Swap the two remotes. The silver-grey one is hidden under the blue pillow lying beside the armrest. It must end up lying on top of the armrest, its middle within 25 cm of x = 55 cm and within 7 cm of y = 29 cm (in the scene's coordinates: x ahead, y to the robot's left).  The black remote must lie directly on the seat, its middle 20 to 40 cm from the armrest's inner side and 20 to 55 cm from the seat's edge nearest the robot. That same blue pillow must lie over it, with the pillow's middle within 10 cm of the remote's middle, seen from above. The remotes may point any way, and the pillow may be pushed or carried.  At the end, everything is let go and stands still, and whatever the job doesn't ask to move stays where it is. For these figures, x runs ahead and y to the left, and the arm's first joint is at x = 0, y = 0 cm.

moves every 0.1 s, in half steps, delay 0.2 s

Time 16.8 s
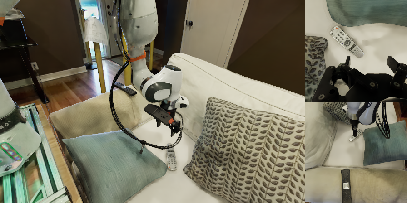C535 R524641386500600498424501565084e468483356

R533556481504442500495
R533556486506442499495
R534556488506442499495
R533556490507442501500
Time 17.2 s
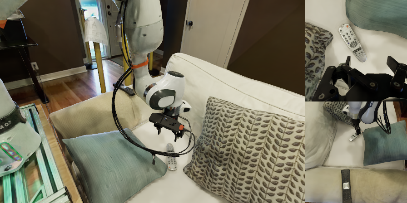C535 R528646380500600497410501543079e472487352

R533556490507444501500
R531556491507444501500
R530566492506450499500
R527574496506456499500
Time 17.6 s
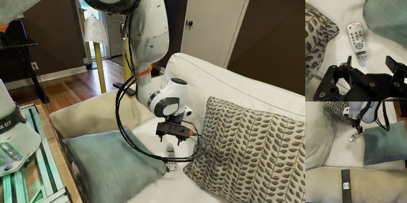C535 R531652377500600497401500517079e475493348

R521592501506470499500
R515608508506480499500
R513592513506488499500
R514584515506492499500
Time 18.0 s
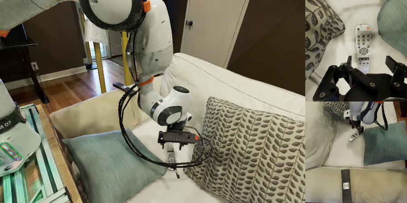C535 R533659374500600497400500502079e478500345

R516576514507494496500
R516556514507494496500
R513540513507494496500
R513528513507494496500
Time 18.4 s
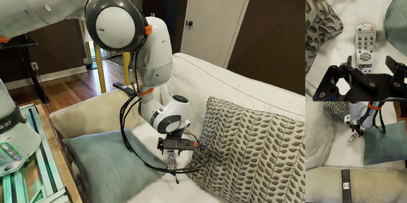C535 R533670374499600497400499501079e479509346

R511520513505494497500
R508518512505494497500
R505518511505494497500
R504518509506496499460
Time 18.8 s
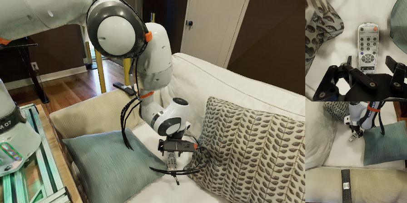C535 R534672375499600498400499500079e479512345

R503514505506498499460
R505508502504500498460
R504502500504500498460
R504498503501500497460
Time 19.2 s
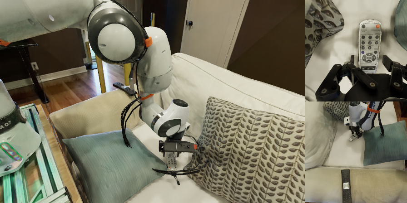C535 R534674376499600499400499498058e479514345

R497498504500500500460
R495500503500500500460
R495500503500500500460
R495500503500500500460
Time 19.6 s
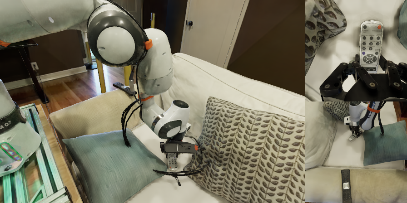C535 R535674376500600500400500498047e479515344

R495500503
R495500503
R496500500
R496500500
R496472502
R498444501
R498408501
R501374497
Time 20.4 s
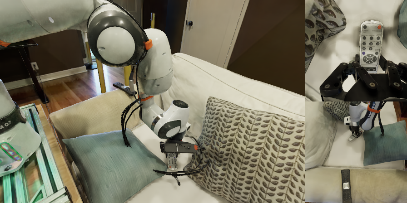C535 R535673377501600501400501498047e479513344

R500386491
R496412487
R489446483496502504490
R487470482496504504490
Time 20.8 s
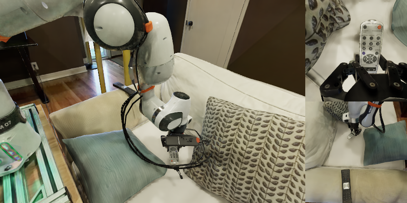C535 R536661379502600502400502497047e479505344

R491480482496504504490
R496482484497504504490
R503484487
R505486491
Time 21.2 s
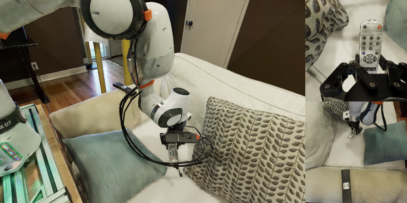C535 R534659377501600501400501497047e478501343

R504492498
R500498504
R498502505
R498504505
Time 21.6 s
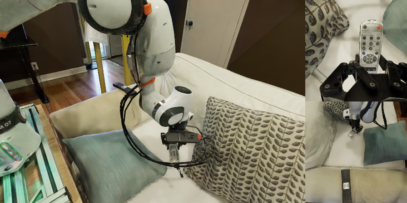C535 R535657375500600500400500498047e478499343

R500504504
R502504504
R503504501
R503504501
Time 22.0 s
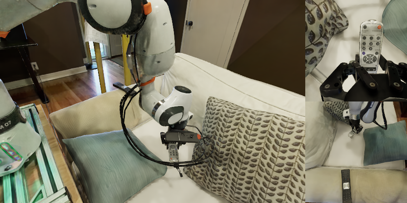C535 R534657376500600500400500498047e478499343

R503504501
R503504501
R503504501
R503504501
R503504501
R503504501
R503504501
R503504501
R504504500
R505502502
R505502502
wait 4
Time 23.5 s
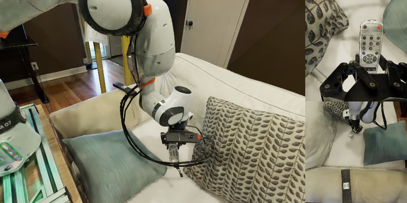C535 R535657376500600500400500498047e478499343

hold
R469472522500510500490
R440444545500520500490
R412418566498528501490
R392394576498532501490
R384380573497534499490
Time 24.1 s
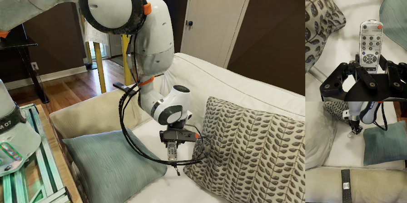C535 R531655381500600501400500506047e476496346

R383376562496536497490
R383376551496536497490
R384378546496538497490
R384380546497538499490
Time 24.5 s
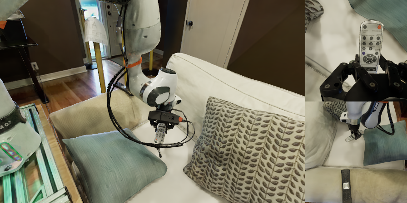C535 R516642396499600501402499522047e468483355

R386382545497538499490
R393398537497534499490
R402412528497530499490
R410424520496528500490
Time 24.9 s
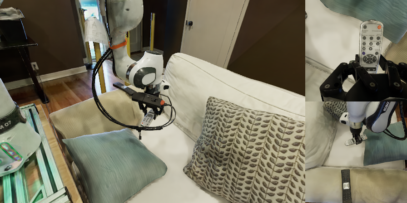C535 R502630407500600502407499537047e458471361

R435444503496520500490
R436450505496520500490
R431452510496522500490
R419450518496524500490
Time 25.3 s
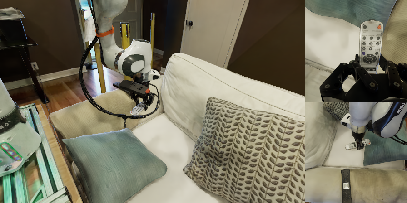C535 R491621414500600502412499548047e448463364

R432456511496518500490
R427456514496514502490
R424458513496514502490
R417460517496516502490
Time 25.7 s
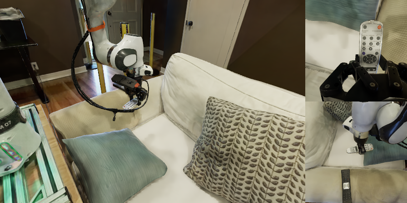C535 R481617420501600502417500556047e441459367

R433466509496512500490
R428468511496512500490
R423472511496514500490
R414472516496516502490
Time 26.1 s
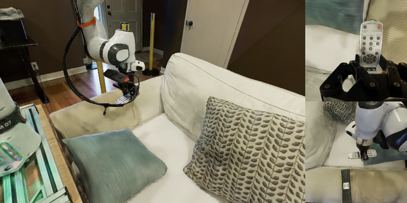C535 R471615425501600502420499560047e435457369

R432476507496512502490
R430478508496512500490
R427480510496512500490
R418482514496514500490
